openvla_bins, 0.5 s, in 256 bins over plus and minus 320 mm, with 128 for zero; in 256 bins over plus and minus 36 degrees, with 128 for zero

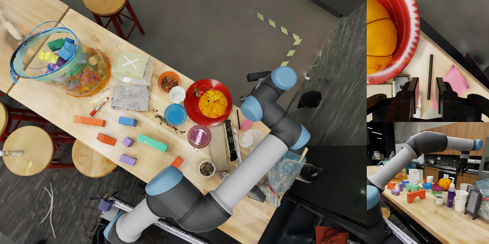R 294 -88 920, -8 18 98, 98 -15 11, 19. Camera 1078, 0 -11 -99

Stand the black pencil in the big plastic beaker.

127 132 159 84 138 133 57
